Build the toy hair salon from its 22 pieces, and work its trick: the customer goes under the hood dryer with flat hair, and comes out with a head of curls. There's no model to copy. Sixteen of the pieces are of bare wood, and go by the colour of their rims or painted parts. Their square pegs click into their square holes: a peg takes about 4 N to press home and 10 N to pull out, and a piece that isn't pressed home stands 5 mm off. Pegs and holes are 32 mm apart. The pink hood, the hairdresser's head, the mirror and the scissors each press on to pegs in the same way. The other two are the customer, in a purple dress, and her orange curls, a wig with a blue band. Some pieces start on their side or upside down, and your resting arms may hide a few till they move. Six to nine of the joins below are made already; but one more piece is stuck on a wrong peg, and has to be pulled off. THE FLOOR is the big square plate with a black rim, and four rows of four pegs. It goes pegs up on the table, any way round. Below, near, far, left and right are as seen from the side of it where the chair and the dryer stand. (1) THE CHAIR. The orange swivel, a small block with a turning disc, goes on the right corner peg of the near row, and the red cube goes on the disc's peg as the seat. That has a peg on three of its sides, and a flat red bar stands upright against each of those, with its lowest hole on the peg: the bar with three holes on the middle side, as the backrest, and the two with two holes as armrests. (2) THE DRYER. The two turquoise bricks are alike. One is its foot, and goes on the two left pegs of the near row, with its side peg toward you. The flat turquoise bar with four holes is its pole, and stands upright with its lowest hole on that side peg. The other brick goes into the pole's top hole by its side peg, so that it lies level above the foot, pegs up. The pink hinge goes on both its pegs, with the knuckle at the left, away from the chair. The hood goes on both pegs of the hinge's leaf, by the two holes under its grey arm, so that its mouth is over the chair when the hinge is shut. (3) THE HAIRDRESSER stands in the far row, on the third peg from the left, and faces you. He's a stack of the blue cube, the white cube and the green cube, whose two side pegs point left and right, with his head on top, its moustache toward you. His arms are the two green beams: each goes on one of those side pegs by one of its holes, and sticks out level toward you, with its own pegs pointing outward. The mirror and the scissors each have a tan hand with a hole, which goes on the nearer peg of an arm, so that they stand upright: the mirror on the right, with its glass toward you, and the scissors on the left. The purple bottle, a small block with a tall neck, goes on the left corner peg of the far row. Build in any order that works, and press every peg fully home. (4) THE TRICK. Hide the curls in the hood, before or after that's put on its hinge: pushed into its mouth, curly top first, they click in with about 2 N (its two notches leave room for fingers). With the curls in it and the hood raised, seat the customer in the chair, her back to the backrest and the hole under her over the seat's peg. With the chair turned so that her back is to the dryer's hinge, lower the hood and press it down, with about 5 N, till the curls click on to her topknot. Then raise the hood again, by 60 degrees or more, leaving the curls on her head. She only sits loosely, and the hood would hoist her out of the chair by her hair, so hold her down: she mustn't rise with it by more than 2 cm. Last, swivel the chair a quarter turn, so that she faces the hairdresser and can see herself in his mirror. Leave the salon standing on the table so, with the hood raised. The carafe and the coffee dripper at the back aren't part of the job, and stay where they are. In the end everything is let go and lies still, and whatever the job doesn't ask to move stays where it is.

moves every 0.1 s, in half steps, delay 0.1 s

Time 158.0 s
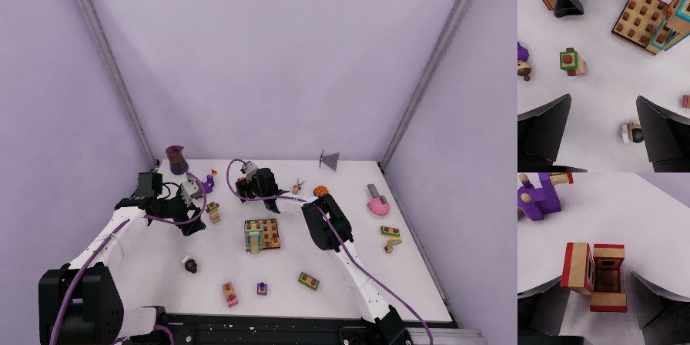C545 R483698424436534569573499569074 L452667363569557545554501416085

R505506503
R505504503
R505504503
R505504503
R505504503
R505504503
R505504503
R505504503
R505504503
R503504502
R503502502
hold
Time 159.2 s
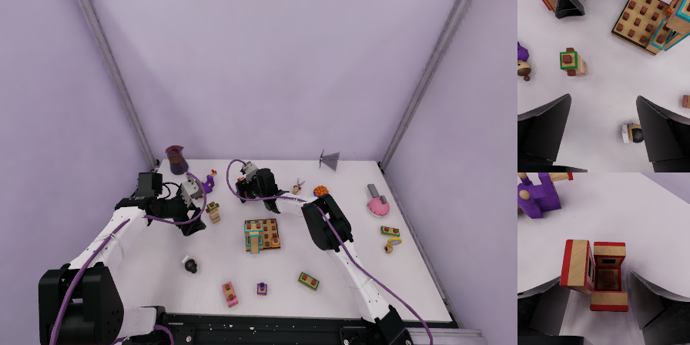C545 R483699423436535568573499569074 L452667363569557545554501416085

R503498502
R503498502500500500460
R503498502500500500460
R503498502500500500460
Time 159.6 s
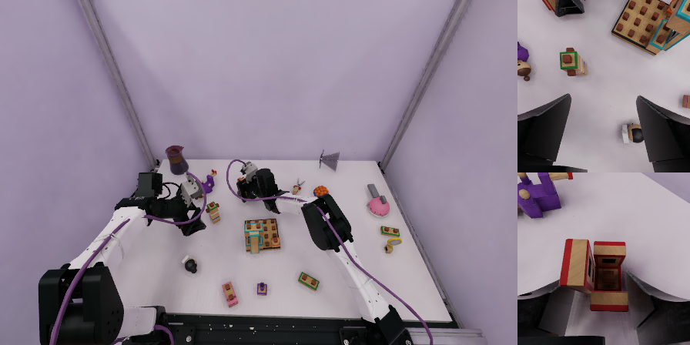C545 R483699423436535569573499569055 L452667363569557545554501416085

R503498502500500500460
R503498502500502500460
R502498501500502500460
hold
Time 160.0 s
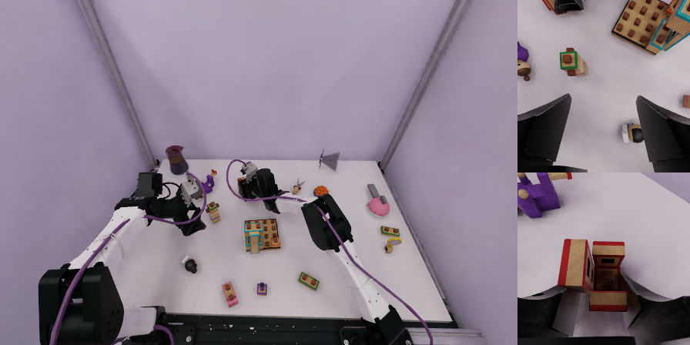C545 R483699423436535569573499568047 L452667363569557545554501416085

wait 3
R500484500
R501472498501500498490
R516456484498506499490
R530440469495512497490
R549440447492522498490
R557436436493528500490
R555434432496532502490
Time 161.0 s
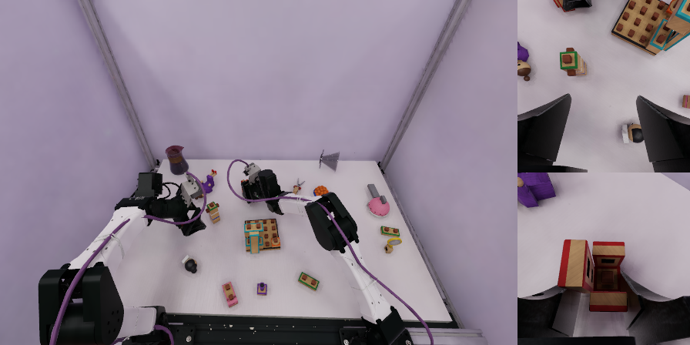C545 R489699418442541570577499564047 L452667363569557545554501416085

R532434456503524506490
R529430461507524508490
R535428460508526509490
R537426459510526510490
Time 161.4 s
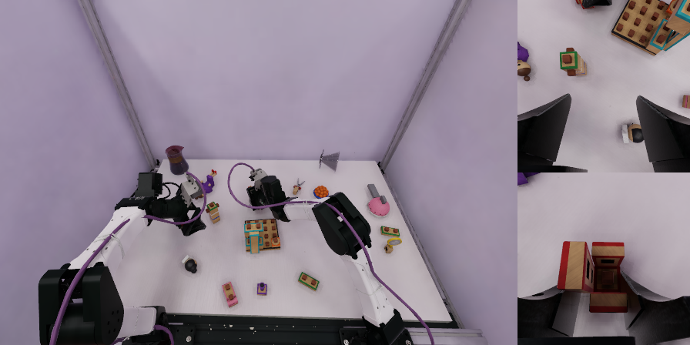C545 R497699408452547574584500554047 L452667363569557545554501416085

R541424452511528509490
R539420453513530510490
R527422465515526511490
R527418465515526513490
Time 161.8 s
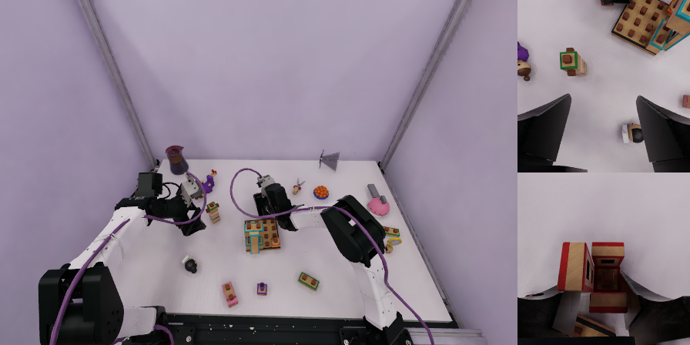C545 R506698398464551578590499543047 L452667363569557545554501416085

R532418461517528514490
R540426447516530512490
R537428443516530512490
R524430449516528512490
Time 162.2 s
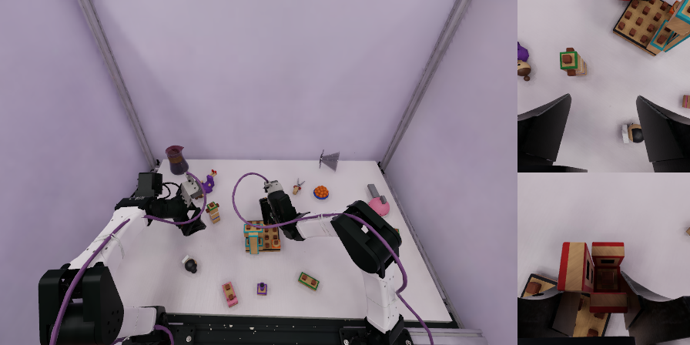C545 R512695389474551582595498532047 L452667363569557545554501416085

R522436450515526511490
R519444455516524509490
R518448457514522508490
R516454461514520508490
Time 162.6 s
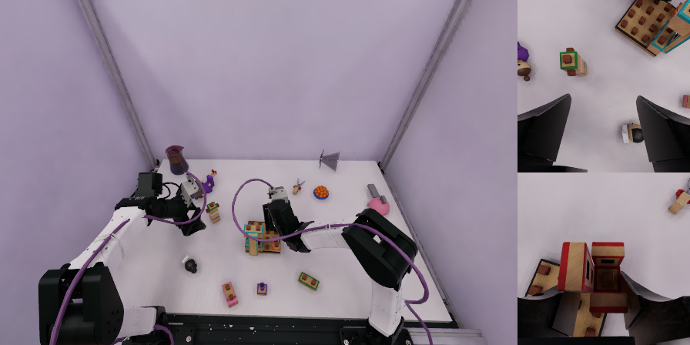C545 R516692380482548586598498522047 L452667363569557545554501416085

R513456461512518507490
R510458462513516505490
R508460463511514504490
R507464465512514503490
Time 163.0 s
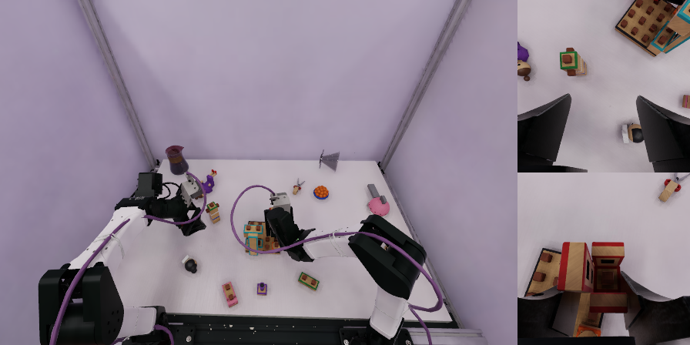C545 R517690374487546588599497516047 L452667363569557545554501416085

R507466465511512502490
R505470464511512502490
R500470463510510499490
R498470464512510500490
